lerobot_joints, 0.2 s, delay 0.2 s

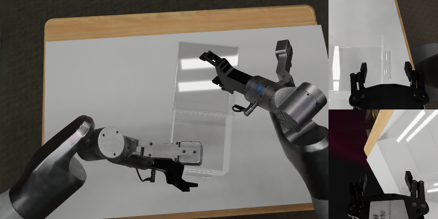R joints 17 27 -14 -116 132 11 -71, 484 -103 183, 61 50 -61, -45 -41 -79, 70. L joints -32 39 49 -121 -13 45 -63, 268 -38 136, -11 -72 -68, -99 15 -1, 70. Camera 119 36 1059, 30 -2 -95, -7 -100 0
{"right_j1.pos": 17.5, "right_j2.pos": 27.4, "right_j3.pos": -14.2, "right_j4.pos": -116.3, "right_j5.pos": 132.2, "right_j6.pos": 11.4, "right_j7.pos": -71.3, "right_grip.pos": 100, "left_j1.pos": -32.1, "left_j2.pos": 39.0, "left_j3.pos": 48.8, "left_j4.pos": -120.7, "left_j5.pos": -12.7, "left_j6.pos": 45.1, "left_j7.pos": -62.6, "left_grip.pos": 100}

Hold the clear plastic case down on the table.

{"right_j1.pos": 18.4, "right_j2.pos": 29.9, "right_j3.pos": -16.5, "right_j4.pos": -115.9, "right_j5.pos": 134.2, "right_j6.pos": 8.8, "right_j7.pos": -69.0, "right_grip.pos": 100, "left_j1.pos": -35.4, "left_j2.pos": 39.4, "left_j3.pos": 52.5, "left_j4.pos": -120.3, "left_j5.pos": -15.3, "left_j6.pos": 45.1, "left_j7.pos": -60.4, "left_grip.pos": 100}
